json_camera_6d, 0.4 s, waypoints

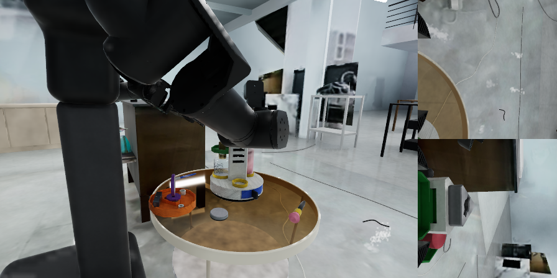R 113 -43 752, -7 -6 100, 100 0 7, 77. L -39 -70 927, 64 45 62, 59 23 -77, 78. Camera 377, 1 -98 -21
{"right": {"position": [0.113, -0.043, 0.752], "rotation": [-0.001, -0.998, -0.057, 0.998, -0.005, 0.069], "gripper": 0.077}, "left": {"position": [-0.039, -0.070, 0.927], "rotation": [0.491, -0.864, 0.114, 0.589, 0.233, -0.774], "gripper": 0.078}}

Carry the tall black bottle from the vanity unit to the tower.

{"right": {"position": [0.113, -0.043, 0.752], "rotation": [0.001, -0.998, -0.066, 0.998, -0.003, 0.060], "gripper": 0.062}, "left": {"position": [-0.083, -0.124, 1.016], "rotation": [0.372, -0.905, 0.208, 0.820, 0.215, -0.530], "gripper": 0.077}}
